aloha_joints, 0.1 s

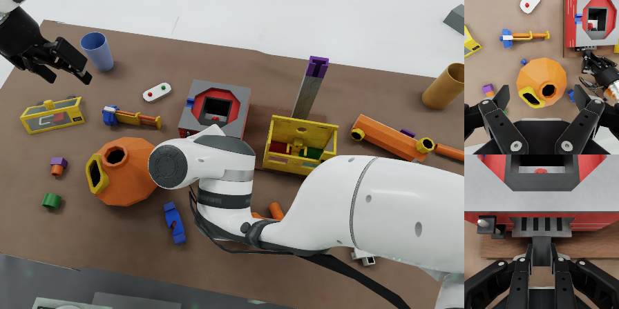R joints 26 33 31 -99 -62 132 93, 496 136 41, 53 0 -85, -1 -100 0, 25. L joints -1 -21 2 -120 -14 105 10, 478 390 299, 12 -23 -97, -6 -97 23, 88. Camera 140 4 763, 45 8 -89, 19 -98 1
[-0.019, -0.362, 0.032, -2.097, -0.244, 1.839, 0.171, 1.00, 0.454, 0.583, 0.543, -1.724, -1.077, 2.301, 1.632, 0.28]

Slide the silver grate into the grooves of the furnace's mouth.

[-0.019, -0.362, 0.032, -2.097, -0.244, 1.839, 0.171, 1.00, 0.452, 0.587, 0.545, -1.721, -1.071, 2.302, 1.624, 0.00]
